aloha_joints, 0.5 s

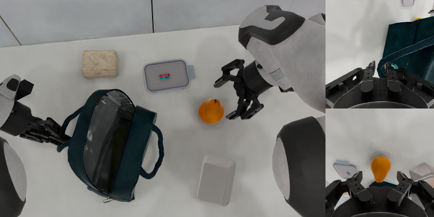R joints 24 18 -29 -134 55 124 -13, 459 -181 77, -10 58 -81, -98 -19 -1, 85. L joints -5 19 21 -133 -43 110 15, 399 241 80, -27 -65 -71, -11 -71 70, 24. Camera 99 20 1017, 35 -4 -93, -11 -99 0
[-0.086, 0.329, 0.362, -2.324, -0.745, 1.926, 0.258, 0.29, 0.427, 0.317, -0.505, -2.346, 0.967, 2.163, -0.224, 1.00]

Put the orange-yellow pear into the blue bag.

[-0.086, 0.329, 0.362, -2.324, -0.745, 1.926, 0.258, 0.29, 0.452, 0.408, -0.450, -2.351, 1.082, 2.232, -0.286, 1.00]
